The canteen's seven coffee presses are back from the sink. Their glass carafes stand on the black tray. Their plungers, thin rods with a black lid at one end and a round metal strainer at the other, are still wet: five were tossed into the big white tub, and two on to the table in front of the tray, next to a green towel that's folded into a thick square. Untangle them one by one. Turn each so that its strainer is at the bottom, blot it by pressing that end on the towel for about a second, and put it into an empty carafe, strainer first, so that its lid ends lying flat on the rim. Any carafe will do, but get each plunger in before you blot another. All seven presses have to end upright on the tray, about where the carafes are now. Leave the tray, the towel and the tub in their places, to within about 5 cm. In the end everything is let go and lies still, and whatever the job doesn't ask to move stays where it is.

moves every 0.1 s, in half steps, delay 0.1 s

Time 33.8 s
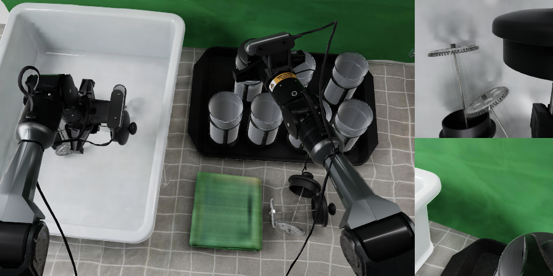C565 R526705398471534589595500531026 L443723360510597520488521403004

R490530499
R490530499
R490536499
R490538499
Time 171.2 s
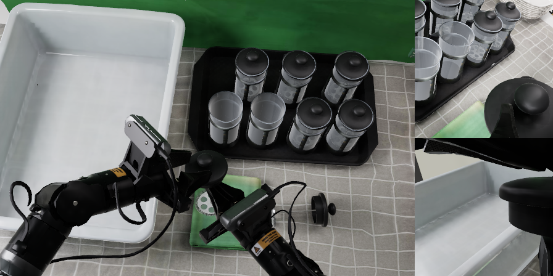C565 R500696321439510578579512560003 L498680321576550542560472425047

L518512523
L511510517
L505506512
L501502510
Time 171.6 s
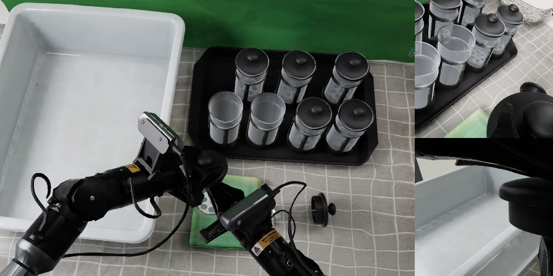C565 R500696321439510578579512560003 L502683324576549543560472425047

L499500508
L497500506
L497500506
L497500506
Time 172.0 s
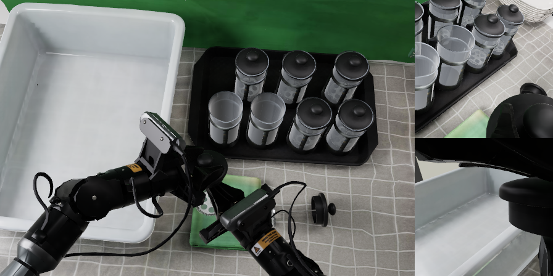C565 R500696321439510578579512560003 L502683324576549543560472425047

L497500506500498500460
L496502502500498500460
L498502502500500502468
L498502500500500502475
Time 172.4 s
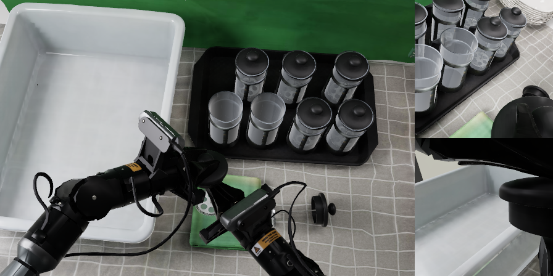C565 R500696321439510578579512560003 L502683325575548544561472426026

L498502500500500500475
L498502500500500500475
R500500500500500500524
R498500500500500500524
R498500500500500500517
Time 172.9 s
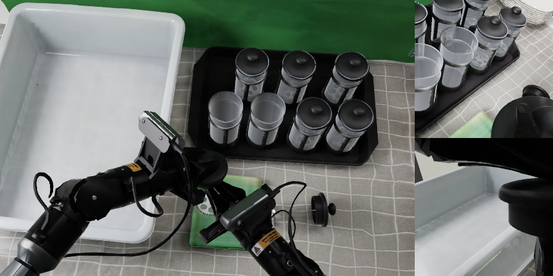C565 R500696321439510578579512560016 L502683325575549544561472426026

L500496500
L500496500
L502496500
L500496500
R509498489 L500496500
R520496476
R543494460498502498500
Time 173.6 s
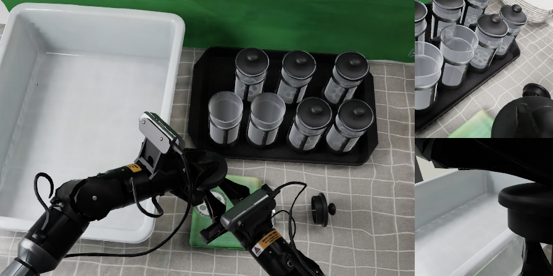C565 R501696320439510578579512560026 L502684325575549544561473426026

R560492451496502496500
R553496459494502497500
R559496481487504493500
R566492501483506489500
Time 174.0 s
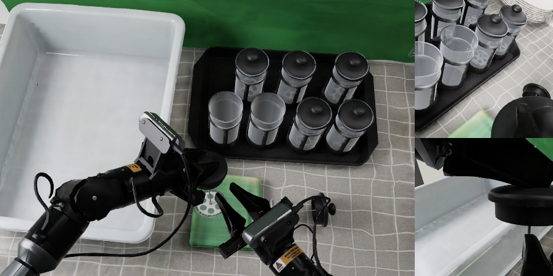C565 R509692314439509579579513560026 L502684325575549544561472426026

R561494507485506489500
R565492511485508487500
R567482514487508487500
R559482513487508489500
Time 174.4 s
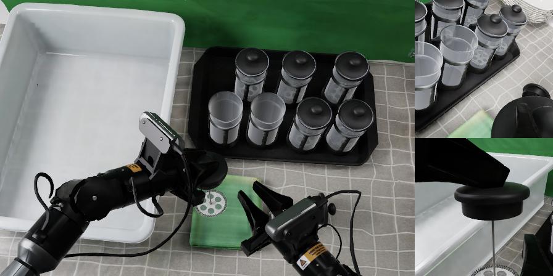C565 R519690314443518580582514555026 L502684325575549544561472426026

R565484507487510487500 L499516510500494506490
R575484504487514485500 L496534518503488510490
R574486502487514485500 L494542523503486512490
R578486496487516485500 L498562526505484516490
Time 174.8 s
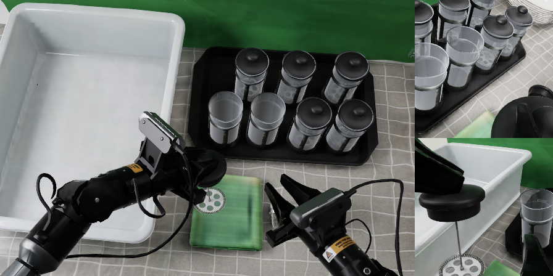C565 R530686316450527582586512549026 L501685326573550547564475427026

R581488489485518485500 L500576530510482519490
R583488487485518485500 L503578532514482521490
R585490483485522485500 L514568523519488514490
R586492477487522485500 L525556514523496510490
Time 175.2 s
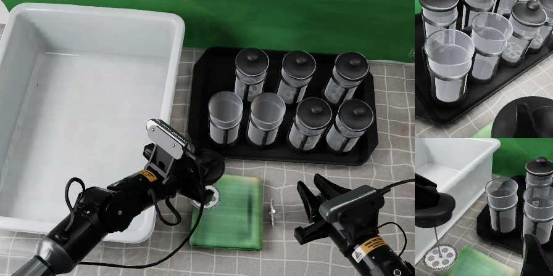C565 R543683315460536584591508540026 L501695330563553556572485433026

R586494475485524487500 L533546505525500506490
R586496469485524485500 L542544493524506502490
R583496463485526485500 L549544482524512498490
R581496459485526487500 L550544476524516496490
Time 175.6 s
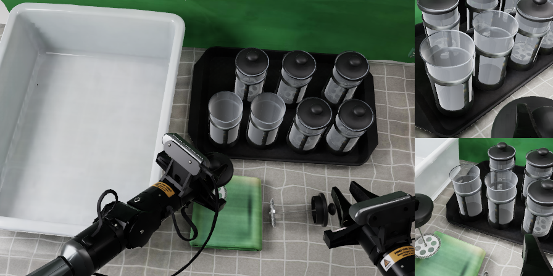C565 R557682310473544586596504528026 L506703331562548563573496432026

R577498460485526489500 L542546476516516495490
R573498458485524491500 L534548477512516495490
R548500470489516493500 L517556483502510500490
R525500482494508495500 L507566485496506504490
